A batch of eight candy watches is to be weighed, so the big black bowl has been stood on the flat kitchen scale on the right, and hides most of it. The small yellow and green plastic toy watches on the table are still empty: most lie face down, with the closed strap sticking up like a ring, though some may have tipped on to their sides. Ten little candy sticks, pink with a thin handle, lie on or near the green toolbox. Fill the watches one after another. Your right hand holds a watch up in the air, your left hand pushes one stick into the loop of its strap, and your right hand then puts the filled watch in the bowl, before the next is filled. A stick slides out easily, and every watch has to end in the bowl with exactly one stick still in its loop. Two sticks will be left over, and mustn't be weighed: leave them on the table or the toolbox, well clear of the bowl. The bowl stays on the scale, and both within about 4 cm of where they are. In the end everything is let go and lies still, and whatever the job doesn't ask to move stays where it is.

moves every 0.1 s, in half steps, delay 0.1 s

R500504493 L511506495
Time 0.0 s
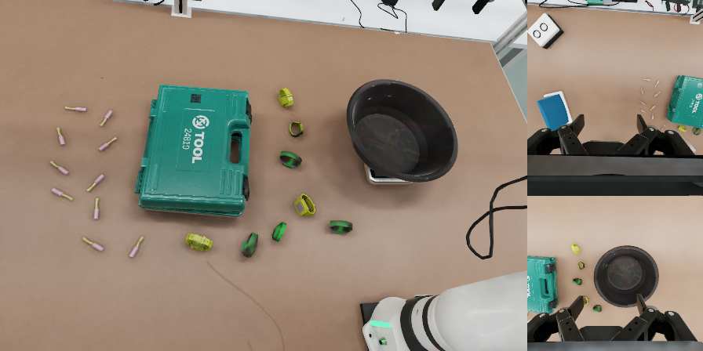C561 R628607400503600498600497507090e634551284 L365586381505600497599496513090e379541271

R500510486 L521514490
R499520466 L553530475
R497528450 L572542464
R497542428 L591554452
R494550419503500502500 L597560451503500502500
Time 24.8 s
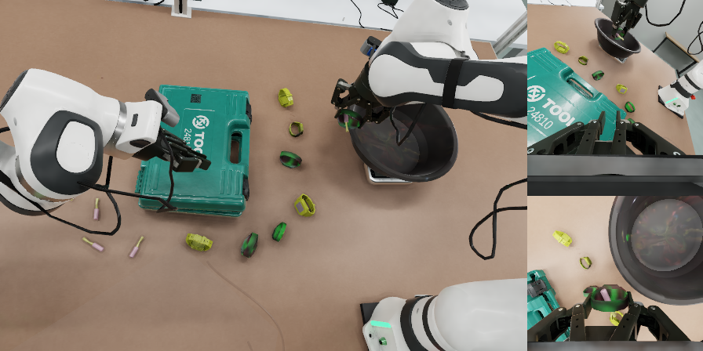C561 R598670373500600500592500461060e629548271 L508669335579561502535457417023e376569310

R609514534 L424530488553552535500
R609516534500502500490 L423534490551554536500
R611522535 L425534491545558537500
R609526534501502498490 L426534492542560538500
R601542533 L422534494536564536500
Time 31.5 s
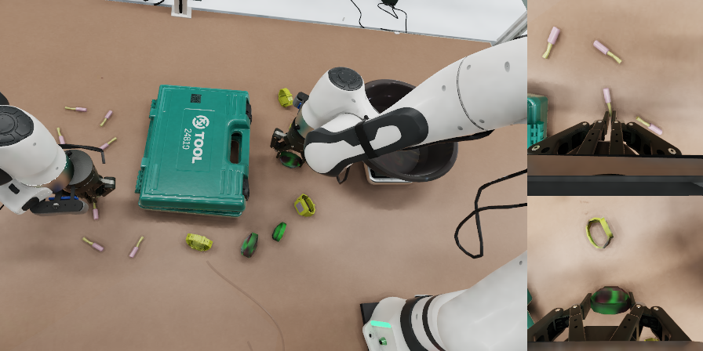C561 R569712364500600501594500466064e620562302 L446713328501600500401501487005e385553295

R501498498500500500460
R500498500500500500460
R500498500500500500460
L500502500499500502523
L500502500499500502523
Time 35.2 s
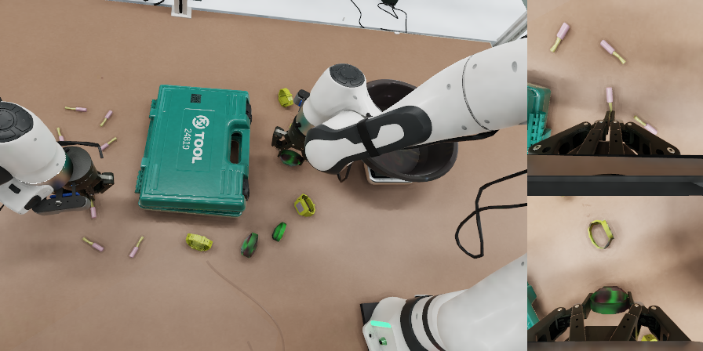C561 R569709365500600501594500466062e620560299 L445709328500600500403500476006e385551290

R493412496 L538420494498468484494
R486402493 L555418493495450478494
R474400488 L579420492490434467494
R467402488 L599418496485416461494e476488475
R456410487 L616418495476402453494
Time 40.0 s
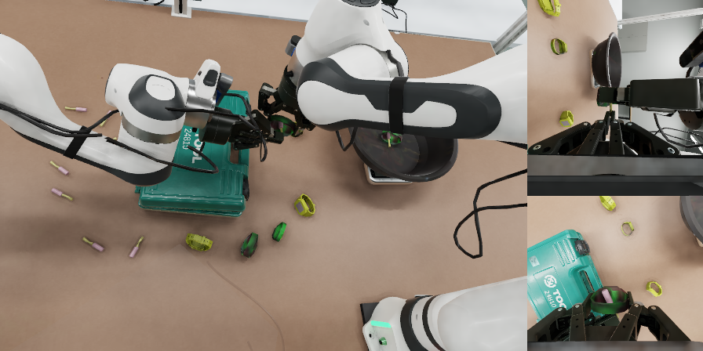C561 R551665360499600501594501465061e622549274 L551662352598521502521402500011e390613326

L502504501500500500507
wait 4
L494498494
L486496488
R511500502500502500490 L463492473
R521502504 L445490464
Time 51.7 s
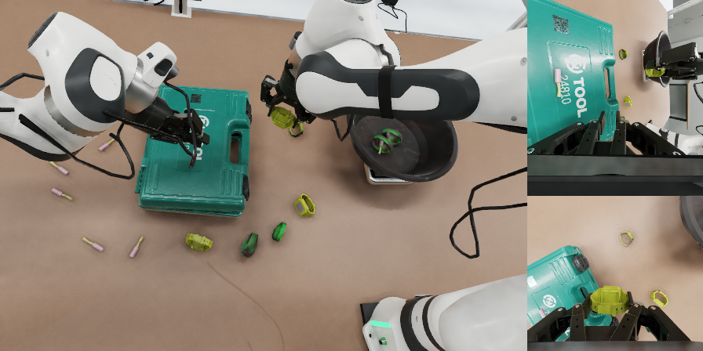C561 R553670369500600501591500458061e621552282 L508671351573568501568427490023e389561302

L466524526498500554500
L459536530499500557500
L459528533501500556500
L465520527501500553500
L466522526499500549500
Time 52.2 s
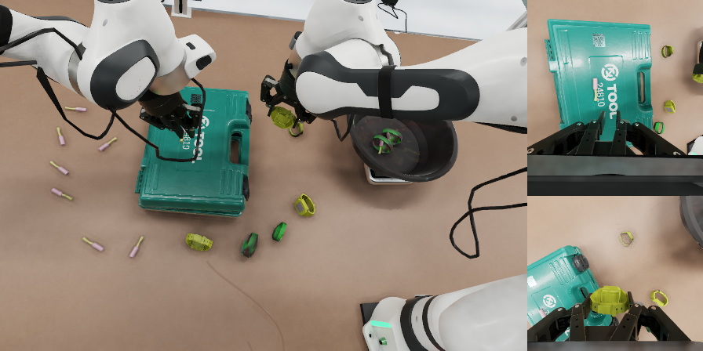C561 R553670369500600501591500458062e621552282 L498676357533594500594467490023e408556290

L477518521498502535500
L485512516500502522500
L492508504501500510500
L496506502
L502504501
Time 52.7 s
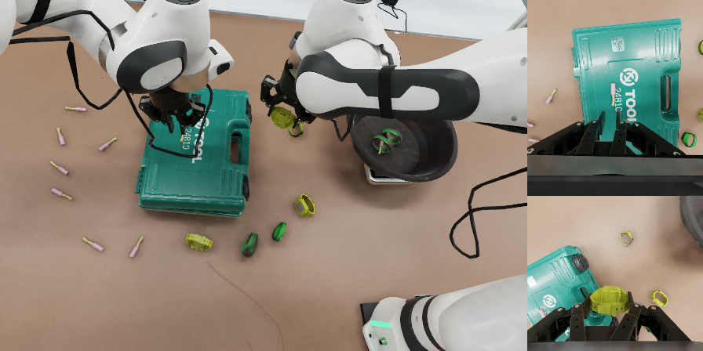C561 R553670369500600501591500458062e621552282 L493678360511599499599489489023e415561292

L499506502
L500506500
L500506500
L500504500
hold
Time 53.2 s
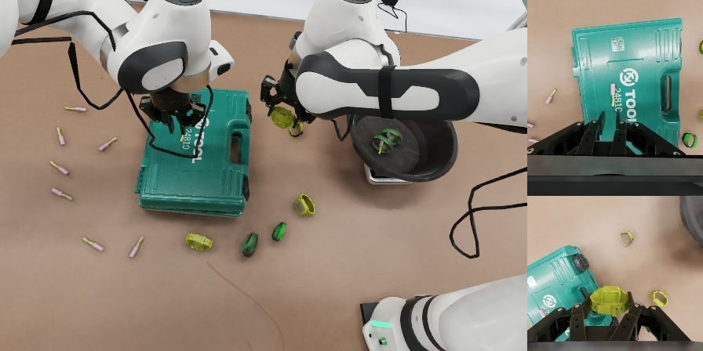C561 R553670369500600501591500458062e621552282 L493679360510599499599490489023e415562292

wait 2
L503520499
L506538499500498500500
L509552501
L508548503501498498500
L505532503
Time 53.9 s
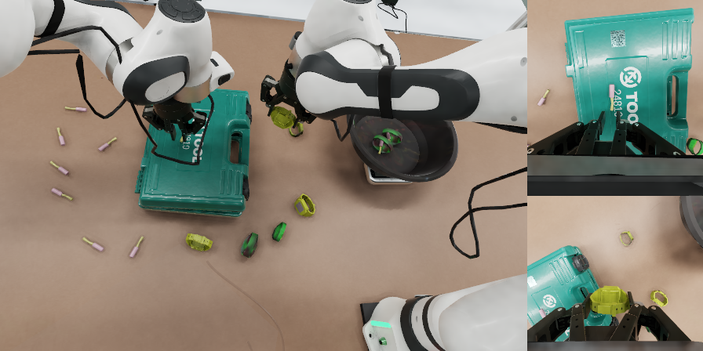C561 R553670369500600501591500458062e621552282 L494687360510599499599490490023e417565294

L502522501
L502512501
L502510501
L501504503500500500476
L501502503500500500476
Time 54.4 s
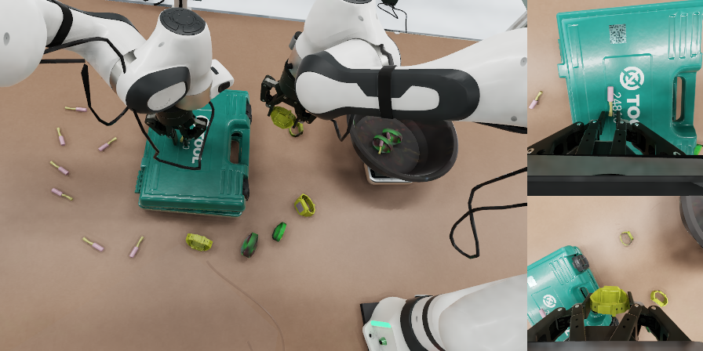C561 R553670369500600501591500458062e621552282 L495691360511599499599489490022e418567296

L501498503500500500480
L500500500500500500490
L500500500500500500494
L500500500500500500494
R498496492 L500486500500500500494
R495492485498498499490 L500474500
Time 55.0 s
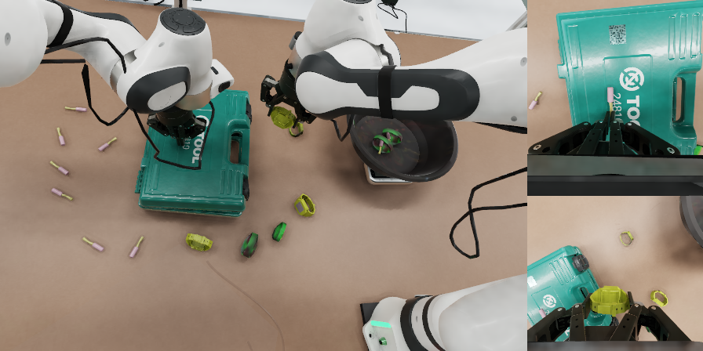C561 R553670368500600501591500458062e621552281 L495691360511599499599489490006e418567295

R493480467498492499490 L509452494499500494494
R489474455498490499490 L520440484499498487494
R493476460500494500490 L540442472500498471494
R496486473500496500490 L555448464500496460494
R500498493 L561462461499496451494
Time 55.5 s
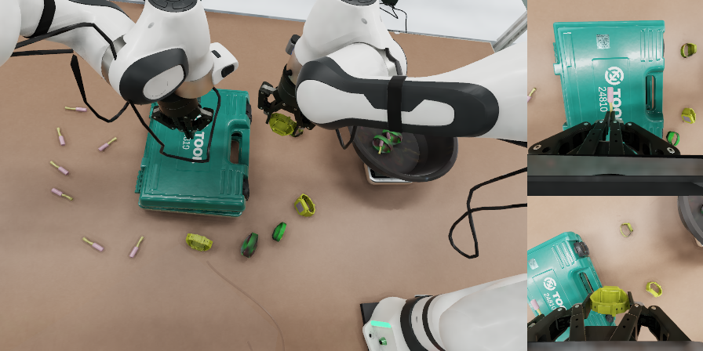C561 R551665360500600501593500464062e622550275 L503678357525597500597475492006e414561292

L560468463499496451494
L559472465498496448494
L558474464498498448494
L555476467498498448494
L557476468498496448494
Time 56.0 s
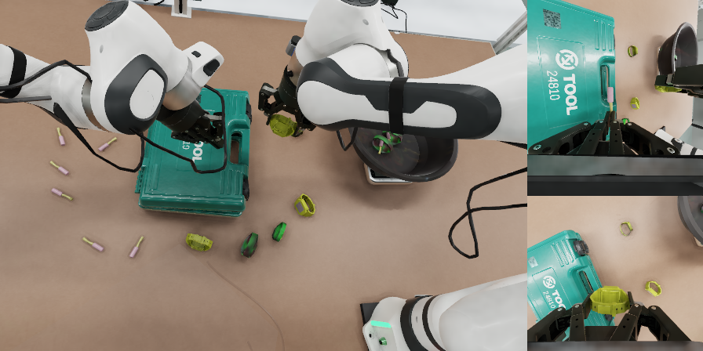C561 R551665359500600500593500464062e622549274 L519670348564576501576436496006e403560295

L561476469498496448494
L563474470498496448494
L571476472498496448494
L577476474500496450494
L580480484500498457494e489700557
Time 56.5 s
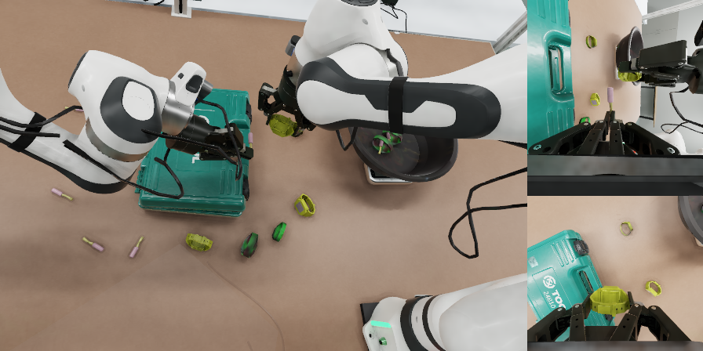C561 R551665359500600500593500464062e622550274 L536664340591541501541409500006e386587320

L579482497500498464494e514668526
L558492510500498481494
L537496513502498494494
L516492508
L504494505
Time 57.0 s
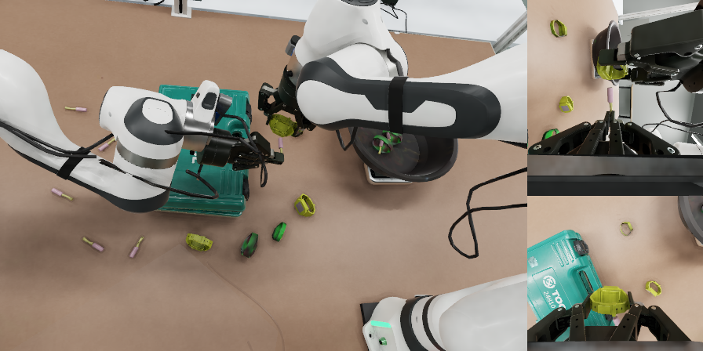C561 R551665360500600500593500464062e622550274 L551662339598521502521402500006e389618326

L497498501
L497496501
L497496501
L497496501
hold
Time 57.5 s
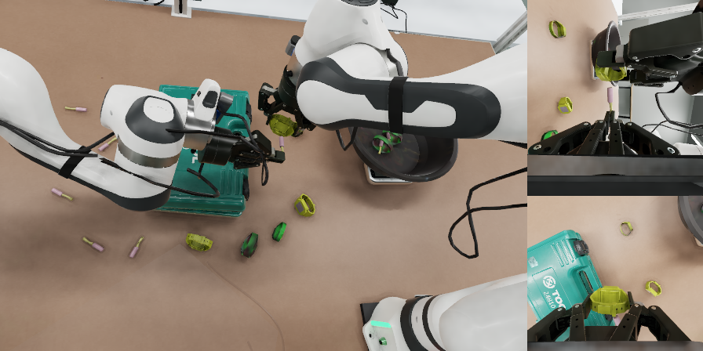C561 R551665360500600500593500464062e622550274 L551662340598521502521402500006e389618326

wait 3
L499500509
L501500517
L501502532
L502502540
L501502542
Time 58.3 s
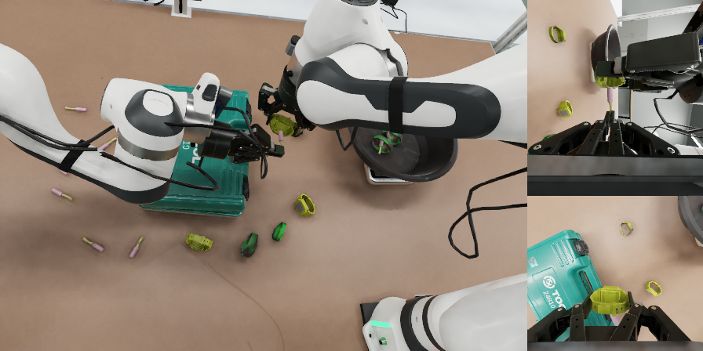C561 R551665360500600500593500464062e622550274 L551661344598521502521402500006e389616326

L502502537
L501506527
L503506524
L503506517
L502506511
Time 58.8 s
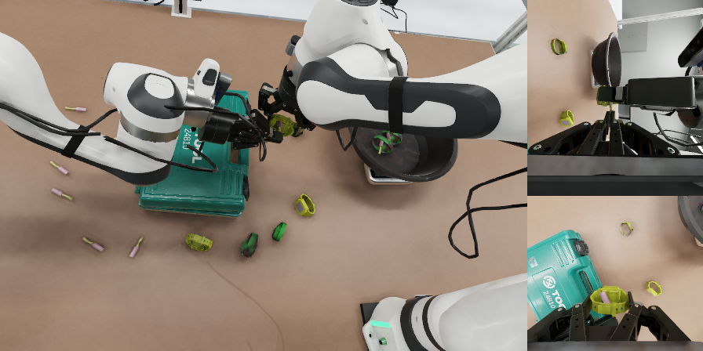C561 R551665360500600500593500464061e622550274 L550662352598521502521402500006e389613326

L502508504500500500517
L503510499500500500517
L503506499498500499516
L503504502500500500507
L503502502
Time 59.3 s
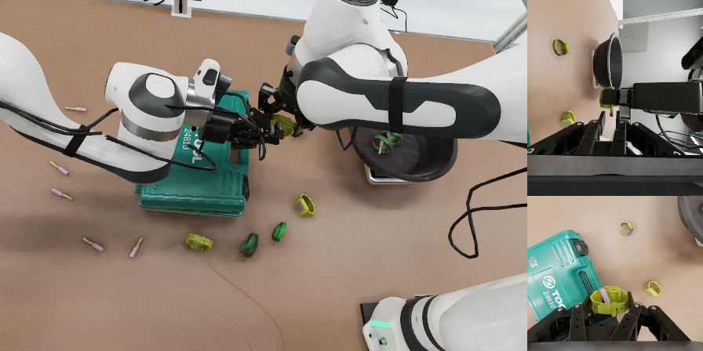C561 R551665360500600500593500464061e622550274 L550663353598521502521402501023e390613326

hold
hold
hold
hold
hold
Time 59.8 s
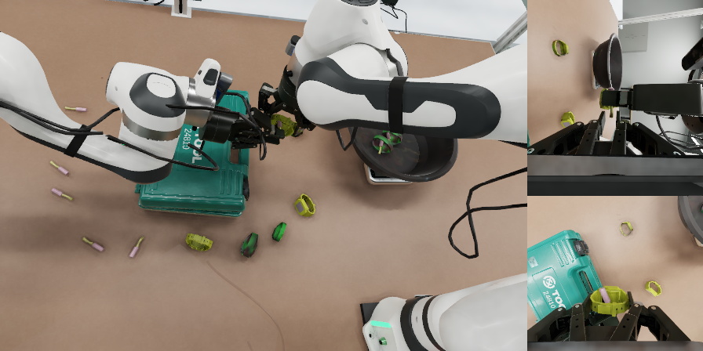C561 R551665360500600500593500464061e622550274 L551663353598521502521402500023e389613326

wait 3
L490498493
L483496486
R511500502 L459492468
R523500505500502500490 L440490456
R553502511500508500490 L424492448508502506500
R575502514500512500490 L423496449518504512500
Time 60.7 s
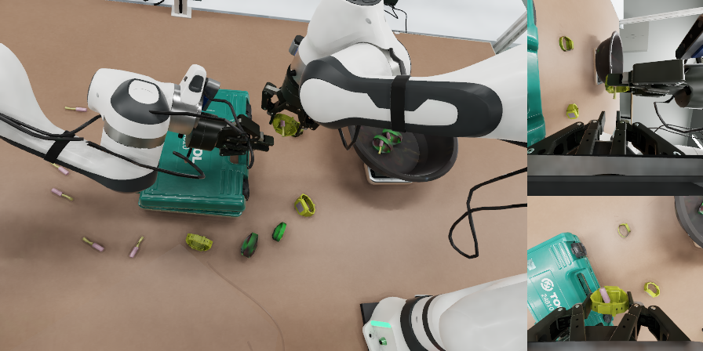C561 R555665361501600500593499462061e623549274 L542663346597522502522403499023e382612326

R600502518501520503490 L414504445532510524500
R613504522501526503490 L407510441542514530500
R620506524502530501490 L394520442548522539500
R616506524500530500490 L393526444552526541500
R614508523502532501490 L396534451553532547500
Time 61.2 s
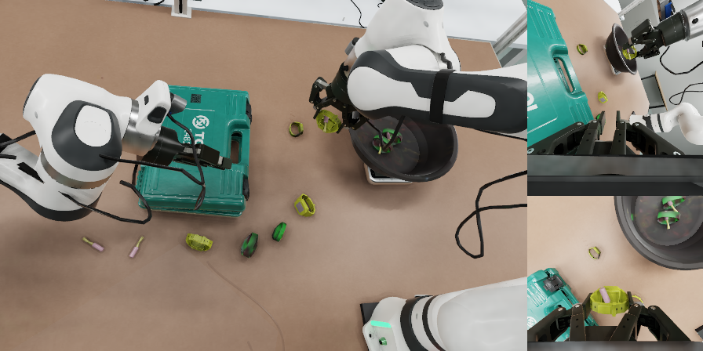C561 R583666367501600500582499442061e628548268 L519666333589545502542419460023e373588319

R616510524502534501490 L399538450553538547500e537336386
R614520523502534501490 L400542456547544548500
R612530523500532500490 L401544458545546549500
R604550523500528500490 L402546464541550546500
R596568522500526500490 L407546463538554547500
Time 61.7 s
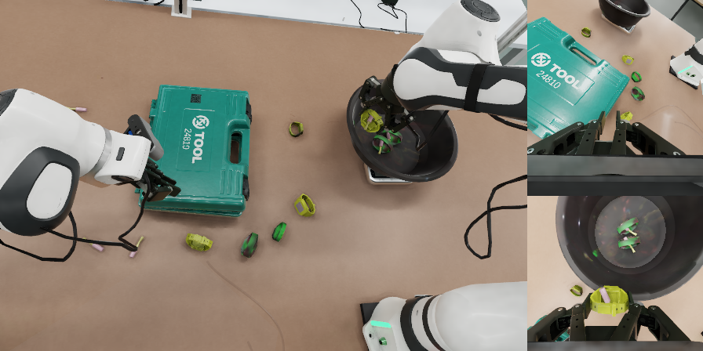C561 R613672373500600500560500420061e632548270 L493676321563578501540469414023e383551290

R564588516502520501490 L401552466531558547500
R540598512503514499490 L399552467529560548500
R511598505 L396552465521560545500
R503590502 L396554465517558543500
R501562503 L398552469511552538500
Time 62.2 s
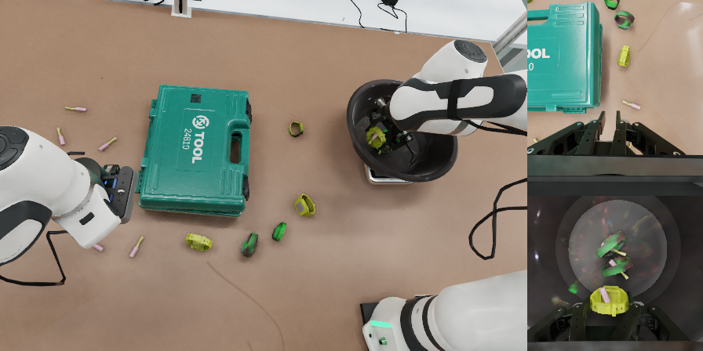C561 R626695376500600500548500412061e634552286 L468689312526597500490503401023e393540265

R502542501 L403548469507546533500
R502518501 L418540472502534526500
R500512500 L432534476502526518500
R502506501 L456524483501516510500
R500506500 L469516492500508507500
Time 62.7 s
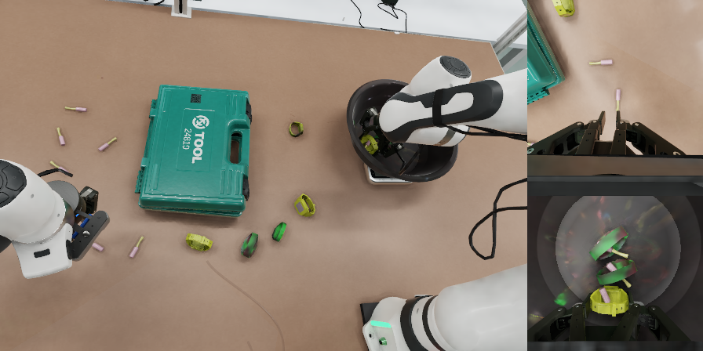C561 R626704376500600500548500412061e634555293 L448700305502600500456501410023e394540262

R502504501500500500514 L486506496
R500500500500500500509 L489504498
R501500503500500500509 L496502499
R500498500 L494502498
L494502498
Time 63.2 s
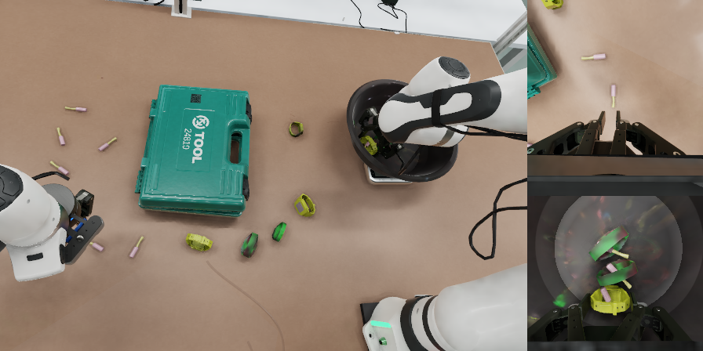C561 R626704376500600500548500412069e634556294 L445701304500600500453500412023e395540262

L494502498
L496502499
hold
hold
hold
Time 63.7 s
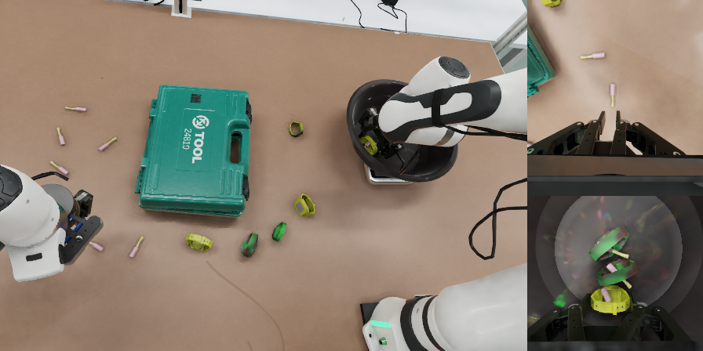C561 R626704376500600500548500412069e634556293 L445701304500600500453500411023e395540262

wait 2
R500488500
R500474500
R498440499
R499418497
R487406487500494500509
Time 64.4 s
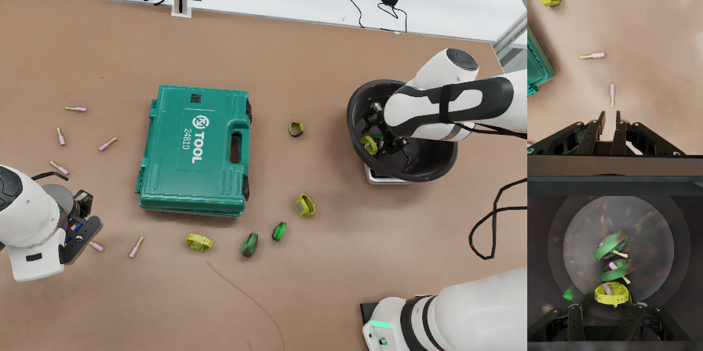C561 R626696376501600500548500412069e634553287 L445701304500600500454500411023e395540262

R475410479499488502509
R452426461499472502507
R439436448499460502500
R418462429500450500500
R410480422500442500500
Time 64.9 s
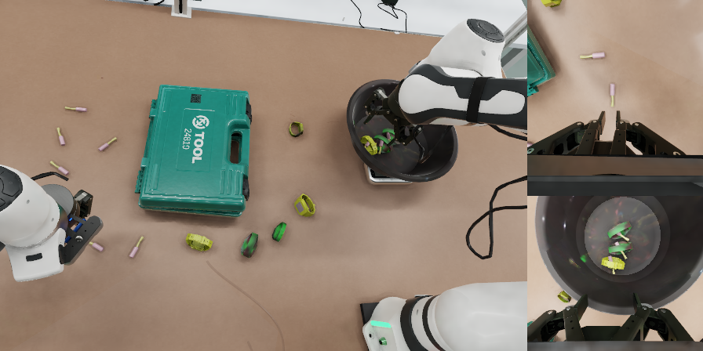C561 R615676367501600500568499427079e633548267 L445701304500600500454500411023e395540262

R407502419499436502500
R409512423501432503500
R409522423501426503500
R406526424501424503500
R408530425499424502500
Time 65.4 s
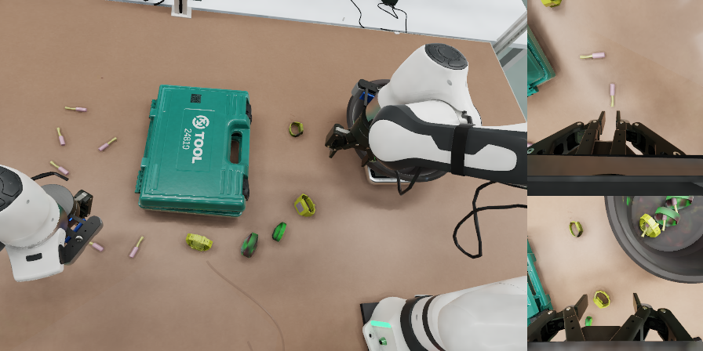C561 R591677346501600500599499484079e632547255 L445701304500600500454500411023e395540262

R410530426499422502500
R410532426499424502500
R409532428501426503500
R409532428499430502492
R408534425499432502492
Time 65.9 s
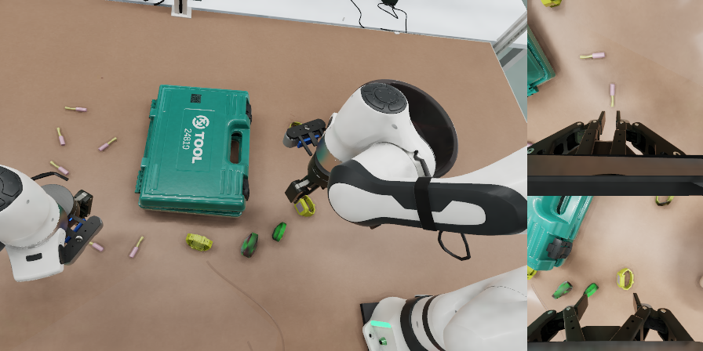C561 R568685326501600501584499554078e629547257 L445701304500600500454500411023e395540262

R407532427499438502493
R409530428499444502500
R421526438499456502508
R430524447499468502508
R454518467500480500508
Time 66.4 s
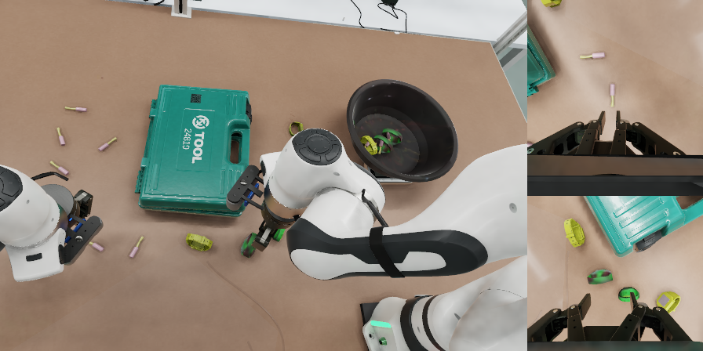C561 R546692307500600500547500588074e621548263 L445701304500600500454500411023e395540262

R469512477500490500500
R487504494
R494502498
hold
hold
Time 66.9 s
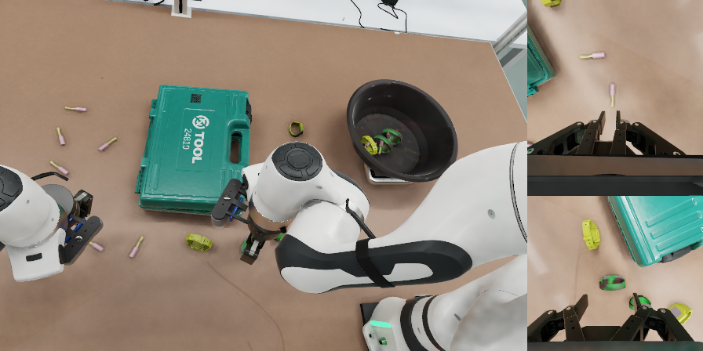C561 R541694303500600500541500591078e617549267 L445701304500600500454500411023e397540261

hold
R497520501 L500518500
R498538499500498500500 L500536500
R500558500 L497552501e619534468
R501564503 L497564498e616542495
R501556503 L497560493e590540516
R497546501 L497554491e575538521
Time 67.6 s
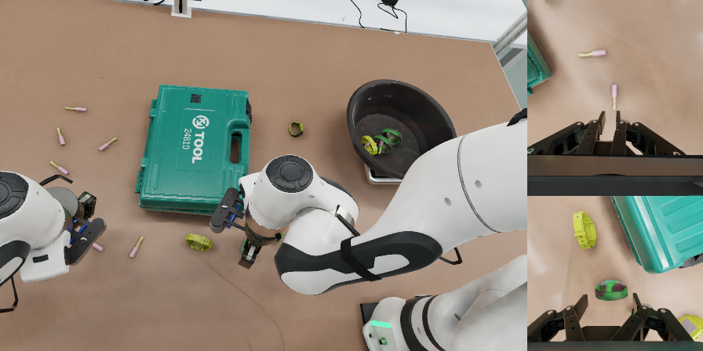C561 R541706302500600500540500592078e611552275 L445707305499600501453501412023e409544257

R496528502 L499542490e558532514
R497518501 L506522494
R499508502500500500460 L509502501499498497477
R498502499500500500460 L502496504499498497477
R497500501500500500460 L502496501499500497480
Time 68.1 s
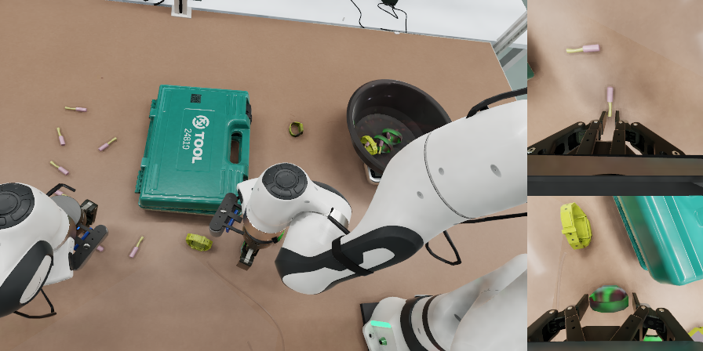C561 R541712303500600500540500592071e606555281 L444714304499600500454500411015e420549259

R498500499500500500460 L506496499500500500491e503500488
R500500500500500500460 L506498499500500500494e503500488
R500500500500500500460 L504500498500500500494
R500500500500500500460 L499500504500500500494
hold
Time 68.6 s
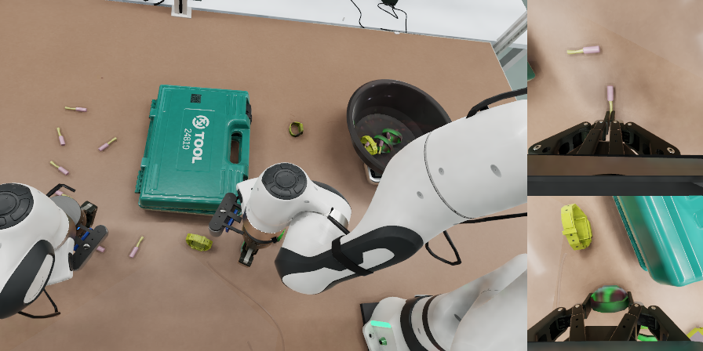C561 R541712303500600500540500592061e606555281 L445713304499600500454500411006e420549257

hold
hold
hold
hold
hold
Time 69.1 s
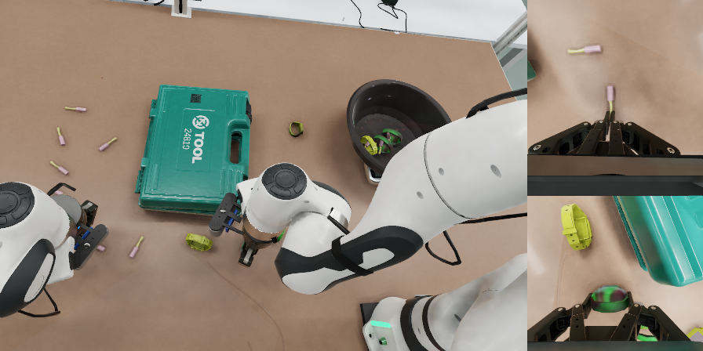C561 R541712303500600500540500592061e606555281 L445713304499600500454500411006e420549257

R500492500 L500486500
R500484500 L500472500
R500460500 L513446499499492494494
R501444498 L523428501498484489494
R504432508500506500490 L553420511495470478494
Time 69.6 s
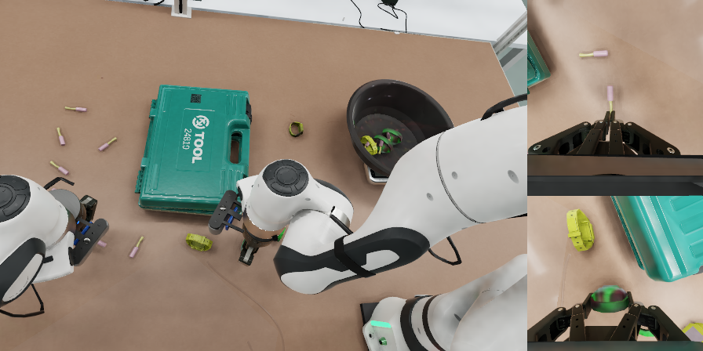C561 R541707303500600500540500592061e609554278 L447706305502600501457502410006e412545255

R504460508 L539446506497474483494e404474544
R506462513500508500490 L558436510494466477494e383484569
R508452532500526500490 L579428518490448467494
R511426553500542500490 L610414529486434455494e428500548
R515428568498554499490 L613426524479436452494e454510556
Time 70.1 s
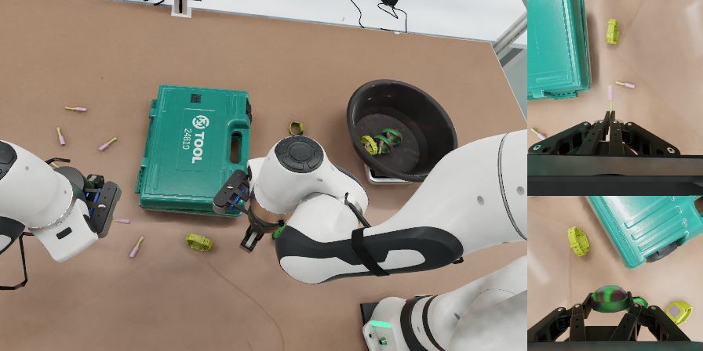C561 R542693308499600500554500584061e617549268 L463689310524597501492503400006e390540265

R515444572498562499490 L604442523473436454494
R515454579501564498490 L607442527465438451494
R516454578501566498490 L609444531459438449494
R517458576501566498490 L609450534453442448494
R516462580501566498490 L611454532450446448494
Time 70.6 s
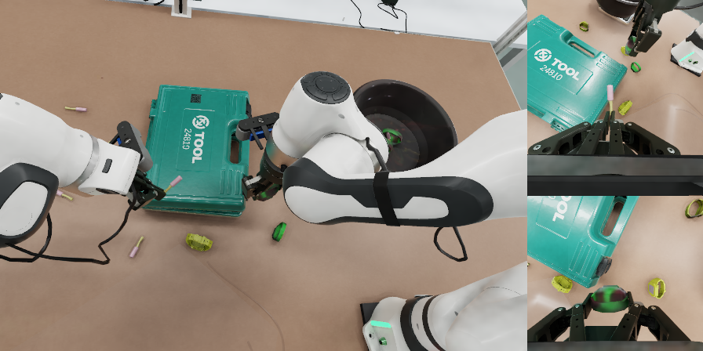C561 R545679328499600500593501538061e622548266 L492672318564577501544465418006e379550287

R517462583501566498490 L613456536445454449494
R516462585499564497490 L618460539443458448494
R515464582498554499490 L620468543444466451494
R514466576500546500490 L620476543446472455494
R510474562501534498490 L621480546452480461494
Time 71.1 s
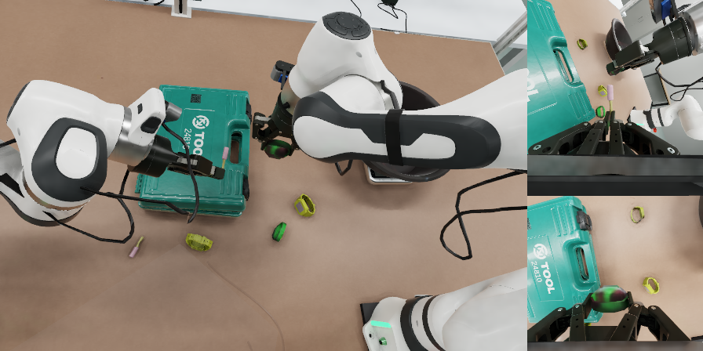C561 R549669350499600500598501481061e623549270 L522662328591542501540414470006e374586319

R510476550501524498490 L616484550455484466494
R505484532499516497490 L602496541470490476494
R506490523501508498490 L589500540484494485494
R502496508 L559500527493498493494
R501498503 L539498521
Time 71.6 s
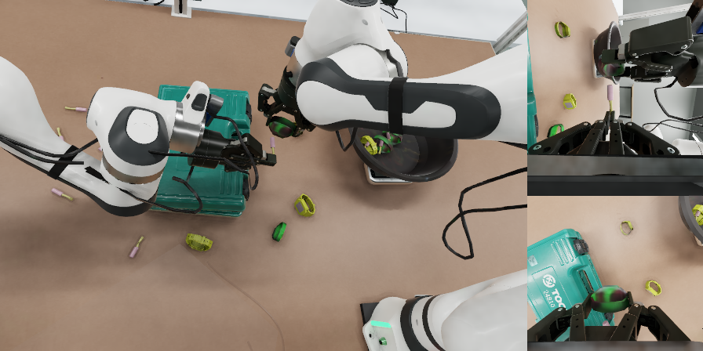C561 R551665359500600500593500464061e622549274 L548662338598522502522402500006e385616327

R502500501 L512498510
L502498504
hold
L499498502
hold
